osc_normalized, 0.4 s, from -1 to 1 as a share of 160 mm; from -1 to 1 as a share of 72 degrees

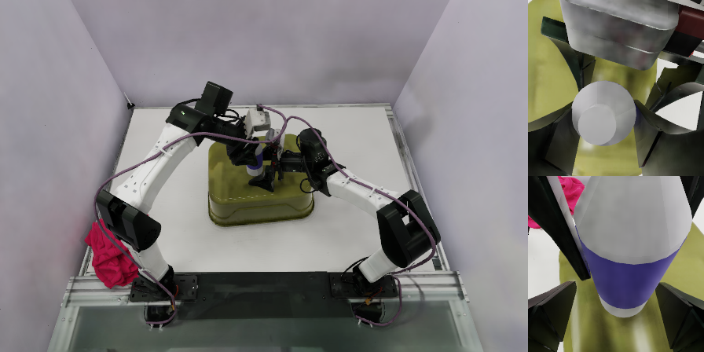R 305 18 211, 15 97 -17, 98 -16 -6, 85. L 316 20 275, 10 -76 -64, -99 -14 2, 50. Camera -160 -10 949, 51 0 -86, -2 -100 -1

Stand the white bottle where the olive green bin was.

[0.002, 0.004, 0.002, 0.000, -0.001, -0.002, 0.09, 0.002, 0.002, -0.001, 0.002, -0.001, 0.001, 0.83]
